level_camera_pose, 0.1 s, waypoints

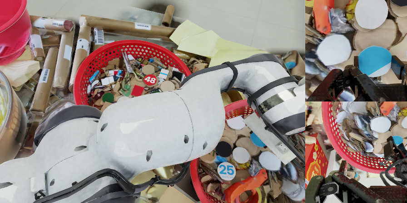R 412 470 60, 16 86 48, -94 -2 35, 88. L 346 644 220, 0 100 0, -57 0 82, 55. Camera 876, 0 87 49, 100 0 0
R603617265516586548406498535088 L587661305500600500443500582055

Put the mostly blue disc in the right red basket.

L587664305500600500443500582045
